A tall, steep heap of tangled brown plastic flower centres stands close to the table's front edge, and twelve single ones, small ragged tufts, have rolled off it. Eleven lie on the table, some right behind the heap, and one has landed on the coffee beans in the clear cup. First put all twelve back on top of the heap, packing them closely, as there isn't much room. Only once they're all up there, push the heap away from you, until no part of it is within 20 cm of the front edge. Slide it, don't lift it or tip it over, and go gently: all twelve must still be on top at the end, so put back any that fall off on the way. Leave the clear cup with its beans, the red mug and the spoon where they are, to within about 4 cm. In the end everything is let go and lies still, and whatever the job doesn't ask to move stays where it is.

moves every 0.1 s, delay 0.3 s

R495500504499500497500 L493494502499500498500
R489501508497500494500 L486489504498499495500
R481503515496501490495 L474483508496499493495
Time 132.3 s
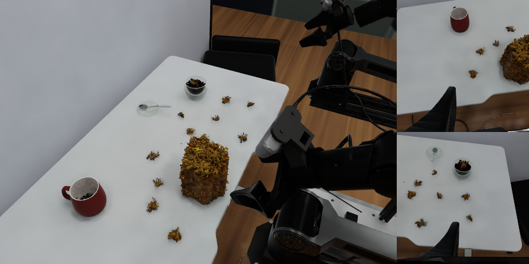C544 R577609467430563535539492592100 L518604328434566537553506584100

R475503520495501489495 L465477512496499493495
R475501520497501490500 L465478512496499494500
R474505521497500490495 L463483514497499494494
R472511522497500489495 L460487515497499494495
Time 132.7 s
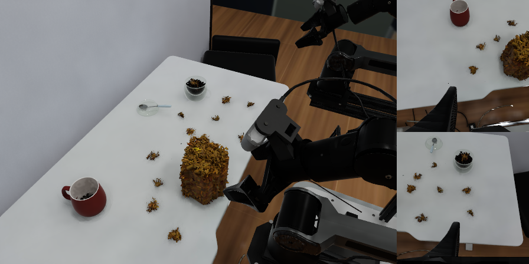C544 R574612469437571532538493592097 L513602330440572534553505584097

R470515523496500488500 L457490518498498493500
R476510518498499492500 L466491515499498495500
R476514516498498492494 L467496516500497495494
R476521517498497490494 L465500518500497494495
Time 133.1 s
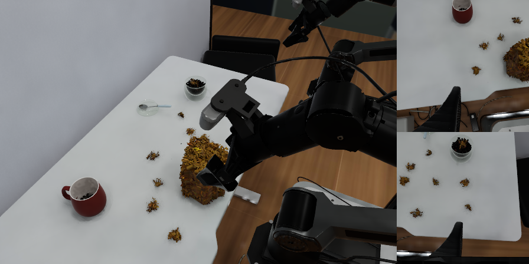C544 R566616475448581527538493592092 L502598334447580529553505585091

R473528518497497488500 L460503522501496492500
R478520515499497492500 L469501518501496495500
R480521512500496493494 L470504520502496495494
R481525510499495492494 L470509524502495494494
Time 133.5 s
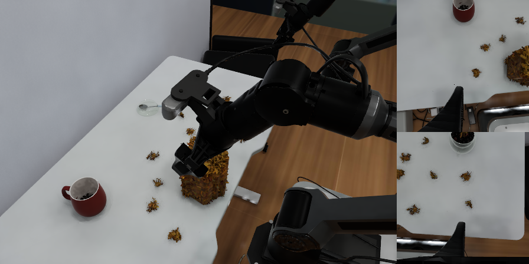C544 R559623480458588522536494593087 L492599338453585525551503586087

R479531510499495490500 L465512527502494492500
R483523509499496493500 L473509521501495495500
R485524507499496494495 L475511522501495495495
R486526506499495494495 L475515525501494495495
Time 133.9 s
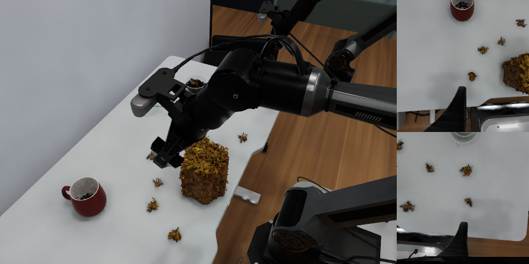C544 R554632483468593518533494594082 L483602344460589524548498588082

R485531505499495493500 L472519529502494493500
R488523504500495495500 L478515523502495495500
R489522503500495496494 L481517523502494496494
R491524503499495495494 L482520526502494495494
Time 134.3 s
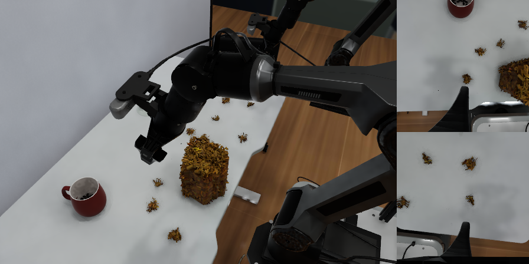C544 R550642484476596513529494596077 L475609351468592521542494591077

R490529502498495494500 L480525531501493494500
R492522502499495496500 L483518524501494496500
R493521501500495497495 L486520524501494497495
R494522500500495497495 L487523525501494496495
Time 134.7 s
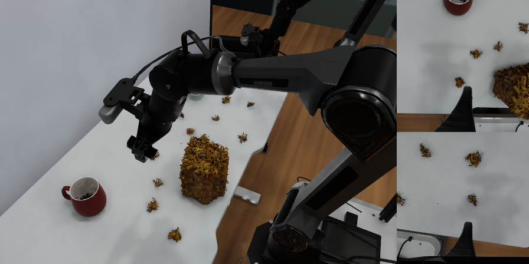C544 R548650485483598510525494597072 L470616358474595519536491593072

R494526499499495496500 L486529530501493495500
R495520500499496496500 L489522524501494496500
R496518500499496497494 L491523523501494497494
R496519499499496497494 L492526524500494497494
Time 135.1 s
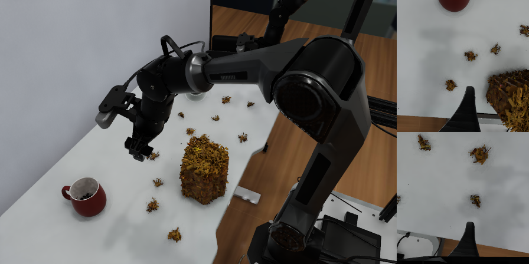C544 R547658485487599508521495598068 L466625365479596517529490595068

R497522498499495497500 L492532527500493496500
R497517499500496498500 L493525522500495497500
R497515499500496498495 L495526521500495498495
R497516499499496498495 L496529522500495498495
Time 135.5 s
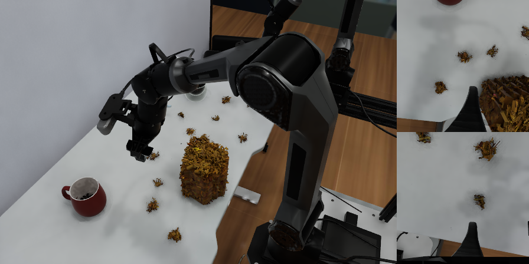C544 R547665484492600505519497598063 L464634371484598514522490597062

R498518499499497498500 L496534525500494497500
R498514499499497499500 L497526520500495498500
R498512499500498499494 L498527518499496498494
R498512499500497499494 L498531518499496498494
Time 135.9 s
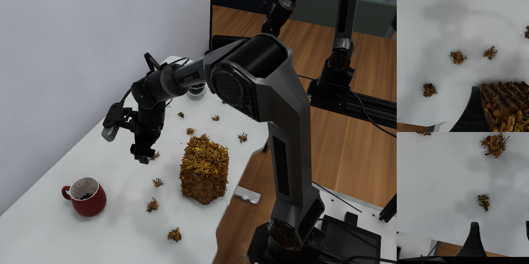C544 R548670483495600503516497599059 L464645377488599512516491598058

R499514499499498499500 L499537520499495497500
R498511499 L499529516500496498500
R498510500 L499529513499497499500
R498508500500498500500 L498529512499498499500
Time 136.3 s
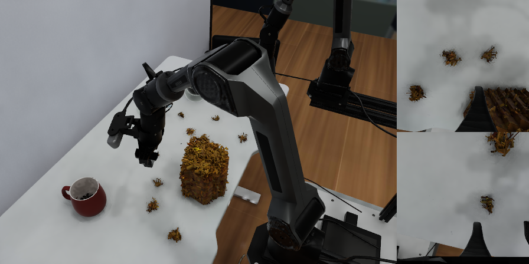C544 R548674483496600502514498599053 L464656382491599509511492599053

R498508500 L499530511
R498507499 L499527510499499499500
R498506499500499499500 L499521509
R498505500 L498516508
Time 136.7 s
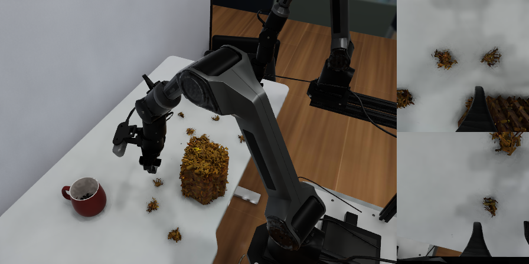C544 R548677482497600501513499599053 L465666384494600506508495600053

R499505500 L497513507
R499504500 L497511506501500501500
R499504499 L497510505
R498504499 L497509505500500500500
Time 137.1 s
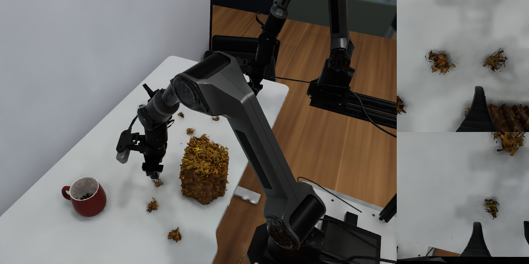C544 R548678482497600501513499599053 L466674385496600504507496600053

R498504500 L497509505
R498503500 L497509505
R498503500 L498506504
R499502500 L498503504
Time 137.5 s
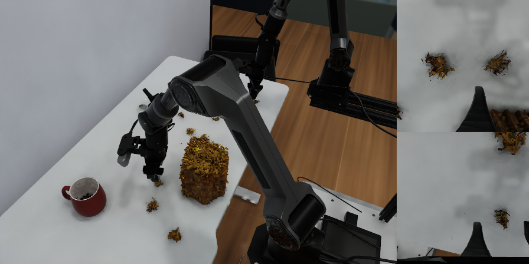C544 R548679482498600501513499599053 L466677386496600504508496600053

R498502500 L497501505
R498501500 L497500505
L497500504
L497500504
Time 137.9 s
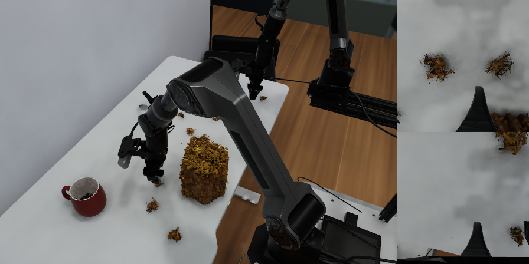C544 R548680482498600501513499599053 L466679386497600503508497600053

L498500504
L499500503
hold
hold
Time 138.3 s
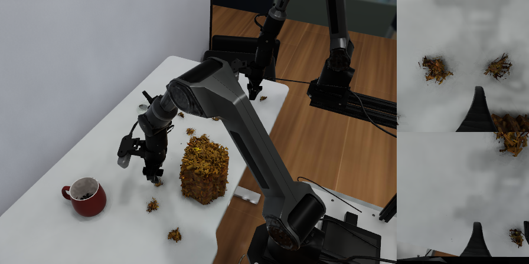C544 R548680482498600501512499599053 L465679386496600504508497600053

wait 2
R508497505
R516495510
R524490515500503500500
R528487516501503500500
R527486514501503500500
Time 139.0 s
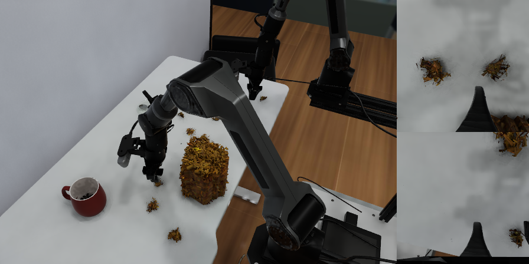C544 R548680483498600501513499599053 L465679387496600504507496600053

R524488511500502499500
R518492506
R515500503499501498500
R514505501498502497500
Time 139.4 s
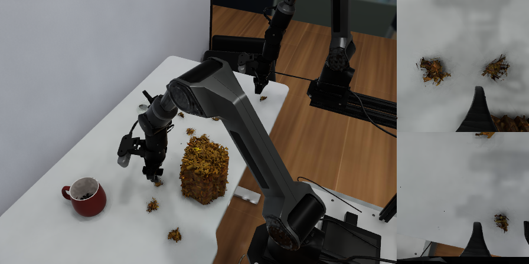C544 R555676489496600503517498599053 L465679387496600504508496600053

R513507500497502497500
R512509500497501497500
R510509500497501497500
R508509501498501498500
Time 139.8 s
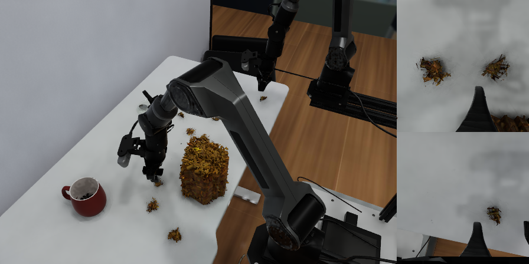C544 R558676491497600502517498598053 L465679387496600504508496600053

R506508502498501498500
R504506503
R503503502
R502501501
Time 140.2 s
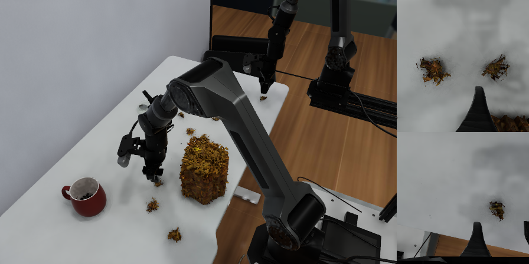C544 R561679490501600499518500598053 L465679387496600504508496600053

hold
hold
hold
hold
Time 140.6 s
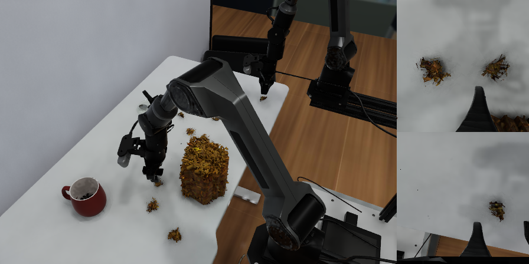C544 R561680491501600499519501598053 L465679387496600504508496600053

hold
hold
hold
L500503500
L499506500
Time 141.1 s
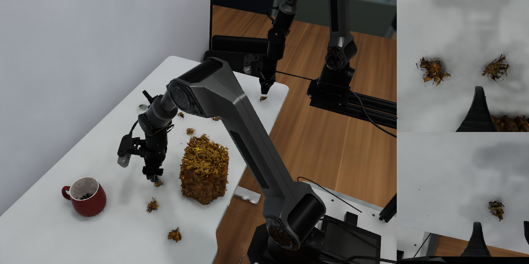C544 R561680491501600499518501598053 L465679387496600504508496600052

L499506500
L499507499499500499500
L499507499
L499506499
L499507498
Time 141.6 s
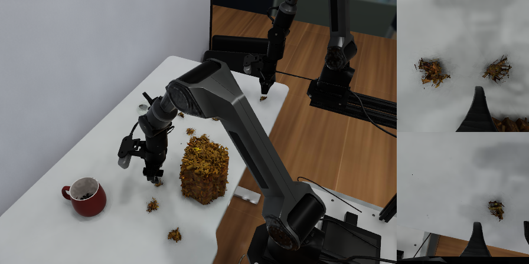C544 R561680491501600499518501598053 L465681387496600504508496600052

L499508498499500499500
L498507498
L498507498499500499500
L498508498
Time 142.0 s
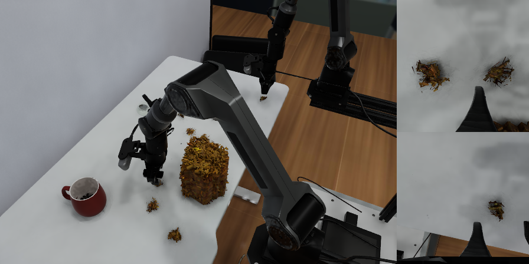C544 R561680491501600499518501598053 L465683387497600503508497600052

L498507498
L499507497499499499500
L498507498
L498506498
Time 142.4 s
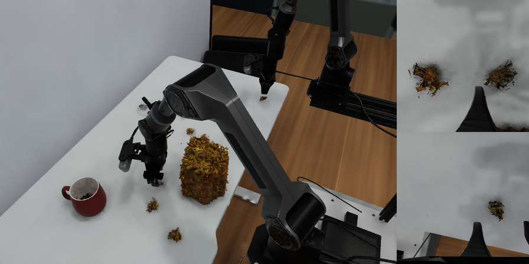C544 R561680491501600499518501598053 L465685387498600502508498600052

L498507498499499499500
L498508498
L498507498
L499507497499499499500
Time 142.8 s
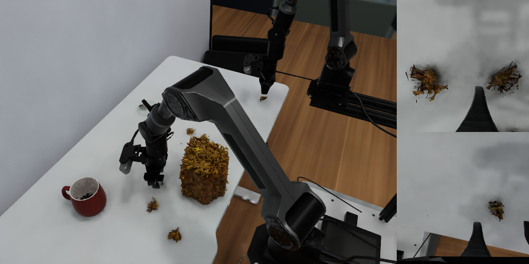C544 R561680491501600499518501598053 L465688387498600502508499600052

L498508497
L498507497
L498507497499499499500
L498507497
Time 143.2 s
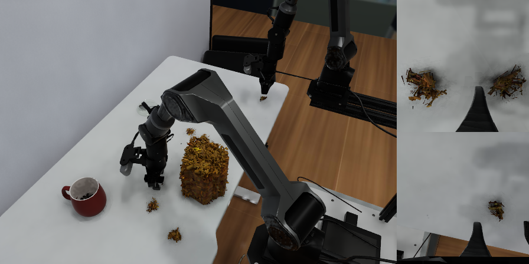C544 R561680491501600499518501598053 L465690387499600501508499600052

L497506498
L498507497
L498508497499499499500
L498507497
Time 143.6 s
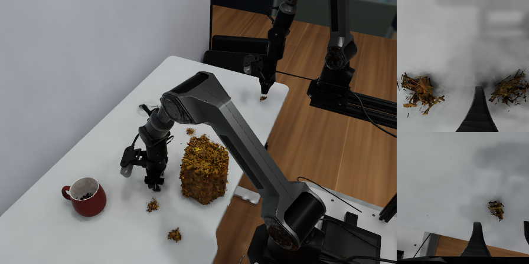C544 R561680491501600499518501598053 L465692388500600500508500600052

L498507497
L499510496498499499500
L500500500500500500500
hold
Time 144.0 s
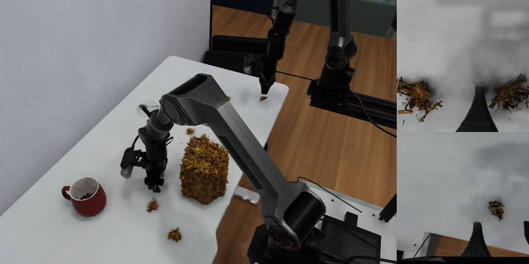C544 R561680491501600499518501598053 L465694388500600500508500600052

hold
L501501499
L503501495499500499500
L505500491
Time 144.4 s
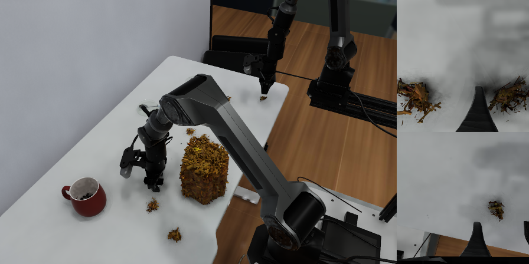C544 R561680491501600499518501598053 L465694388500600500507500600052

L504500492499500499474
L503501493499499499474
L502501495499499499466
L502500495499499499477
L503497495499500499478
L504494495499500499478
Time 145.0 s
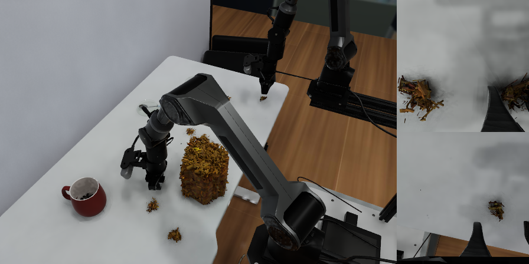C544 R561680491501600499518501598053 L465694388500600500507500600030

L506480493498504498490
L507466493497508497490
L506468495497508498490
L505465496498511499490
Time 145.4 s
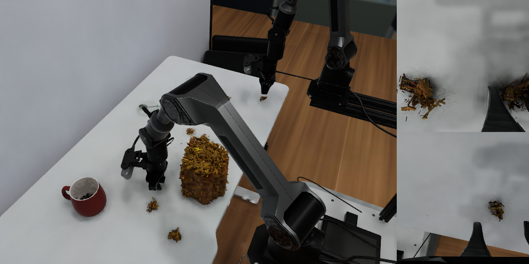C544 R561680491501600499518501598053 L466693387500600500507500600030

L505463497498514499490
L505460497499516500490
R502508501498501498500 L505456498500517501490
R504516502496502496500 L507455498500517501490
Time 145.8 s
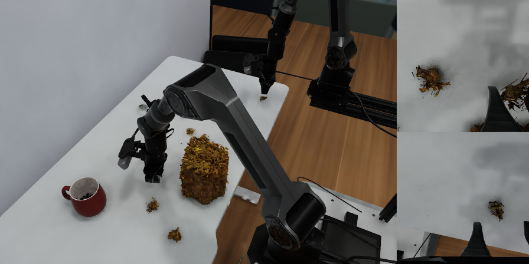C544 R561680491501600499518501598053 L465683387499600500517501599030

R505519503496503496500 L508457497500517501490
R504521504496503496500 L511457496499517501490
R504522505496503496500 L515457494499518500490
R503521505496503496500 L517460493498517500490
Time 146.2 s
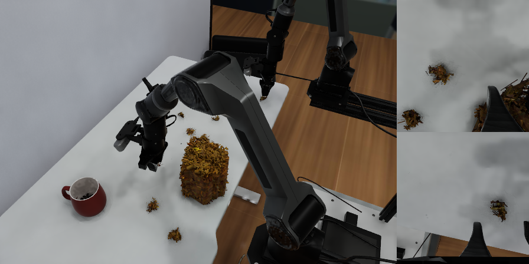C544 R563683491504600496519503598053 L465669388496600502535500594030

R501517504497502497500 L521461492499518500490
R499513503 L525462491499518500490
R498510502 L525467491499517500490
R498508502499500499500 L532476492499516499490
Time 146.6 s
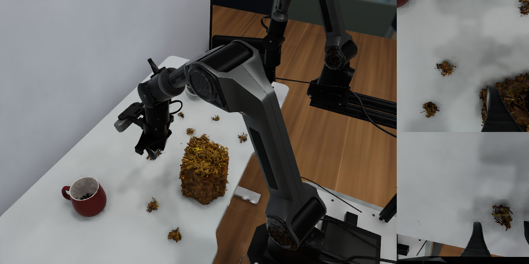C544 R564690492509599491522507597053 L468656388494600503552501585030

R498506502 L536484493499516499490
R497504503 L537490494499514499490
R497503503 L529493495500511499490
R498503502 L522499497500508499490
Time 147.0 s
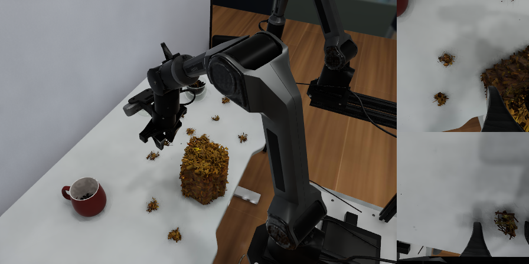C544 R565693492511599489523508597053 L475646386493600504568502574030

R498503502 L517503499501507499490
R498503502 L516505499501506499490
R498503502 L514505499501505499490
R498503502 L512504500501504499490
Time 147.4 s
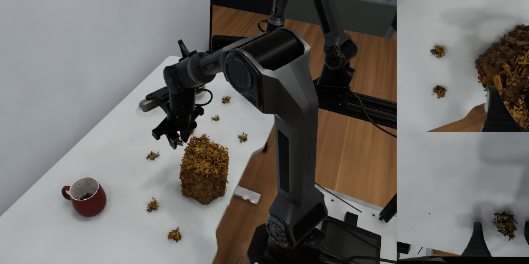C544 R565694492511599489523509597053 L484644385494600504577502564030

R498503502 L511503500501503500490
R498503502 L510503500501503500490
R498503502 L510503499500503499490
R498504502 L508502499
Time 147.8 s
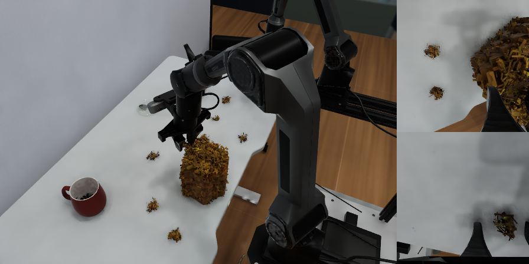C544 R565694492511599489523509597053 L487646385494600505581502559030

R498504502 L506500499
R498503502 L504500499
R498503502 L503500498
R498503502 L503500498
